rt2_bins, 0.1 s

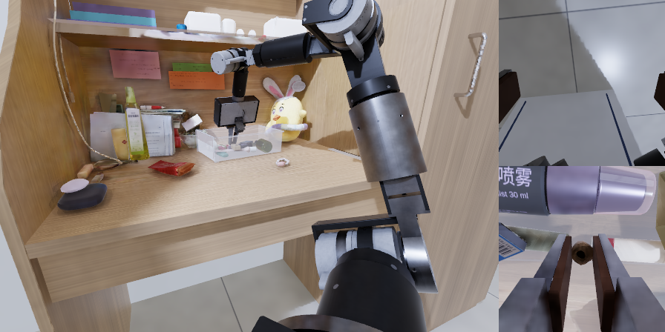R 566 -761 37, 32 -25 -91, 53 84 -5, 11. L 328 266 -100, 0 6 -100, -71 70 4, 74. Base. Head -62 17. Camera 92 -40 215, 46 -83 -31, -87 -49 -1

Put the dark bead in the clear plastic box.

0 128 128 128 128 128 128 164 128 128 128 128 128 128 0 128 128 128 128 128
